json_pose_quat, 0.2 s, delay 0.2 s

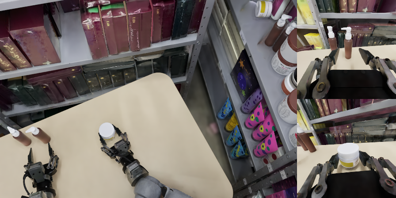R 483 87 43, 87 44 -20, 45 -89 0, 60. L 432 327 104, 95 17 -25, 17 -98 0, 64. Camera 109 -29 1181, 39 -5 -92, -14 -99 0
{"right": {"position": [0.483, 0.087, 0.043], "rotation": [0.147, -0.755, -0.177, -0.614], "gripper": 0.060}, "left": {"position": [0.432, 0.327, 0.104], "rotation": [0.054, -0.789, -0.068, -0.608], "gripper": 0.064}}

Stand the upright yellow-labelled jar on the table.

{"right": {"position": [0.482, 0.092, 0.027], "rotation": [0.149, -0.755, -0.181, -0.612], "gripper": 0.020}}
